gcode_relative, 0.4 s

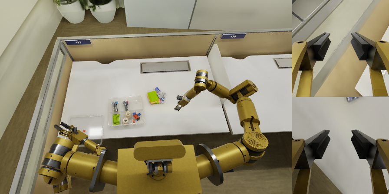R 404 -219 160, 15 14 -98, 82 -57 4, 43. L 300 653 161, 53 85 3, 57 -33 -75, 42. Camera -86 43 1266, 46 -2 -89, -5 -100 -1

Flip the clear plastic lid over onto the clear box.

T1 G91 G1 X0.0 Y0.0 Z0.0 A0.0 B0.0 C0.0 S45.0
T2 G91 G1 X-74.9 Y-83.9 Z-74.1 A18.5 B23.3 C-30.3 S43.7
